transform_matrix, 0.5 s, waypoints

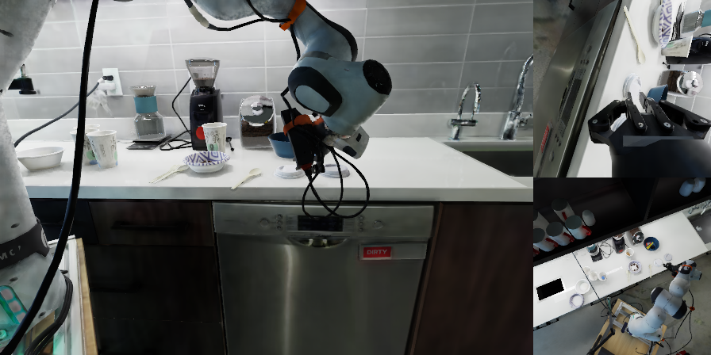R 632 35 55, 11 74 -66, 13 65 75, 24. Camera 141 -564 297, 51 79 -34, 84 -55 -3
matrix: -0.985 0.135 0.108 0.632 0.170 0.646 0.744 0.035 0.030 0.751 -0.659 0.055; gripper: 0.024

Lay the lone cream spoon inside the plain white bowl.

matrix: -0.543 0.831 0.123 0.621 0.635 0.311 0.707 0.037 0.549 0.462 -0.696 0.067
